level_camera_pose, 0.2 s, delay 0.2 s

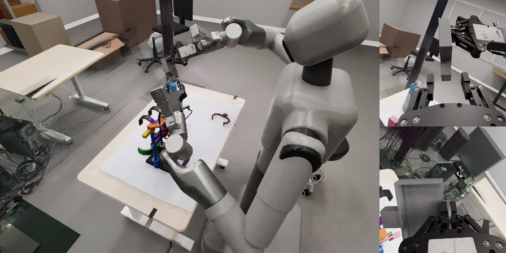R -81 355 752, -95 25 -19, -31 -64 70, 4. L -61 417 655, -13 -27 95, 91 -41 1, 37. Camera 844, 0 69 72, 100 0 0
R480589438405525481469436570004 L485604414487473595591459501037

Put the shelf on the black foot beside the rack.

R479586437405523479469434568000 L485604414487473596591459501038
